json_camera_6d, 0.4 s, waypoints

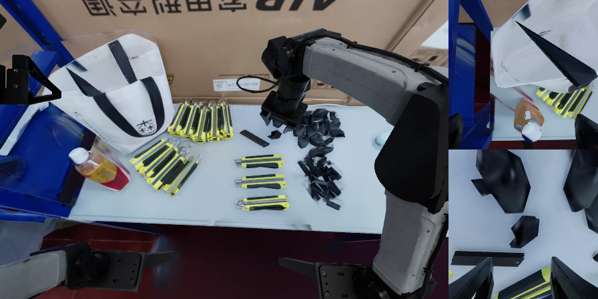R 155 -70 576, 2 46 89, 85 46 -26, 51. L -336 -97 331, 6 -2 100, 100 3 -6, 98. Camera 556, -2 -44 -90
{"right": {"position": [0.155, -0.070, 0.576], "rotation": [0.527, -0.761, 0.378, 0.850, 0.460, -0.257], "gripper": 0.051}, "left": {"position": [-0.336, -0.097, 0.331], "rotation": [0.028, -0.999, -0.017, 0.998, 0.029, -0.057], "gripper": 0.098}}

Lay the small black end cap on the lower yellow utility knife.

{"right": {"position": [0.162, -0.050, 0.621], "rotation": [0.569, -0.742, 0.355, 0.822, 0.504, -0.266], "gripper": 0.049}, "left": {"position": [-0.336, -0.097, 0.331], "rotation": [0.028, -0.999, -0.017, 0.998, 0.029, -0.057], "gripper": 0.098}}
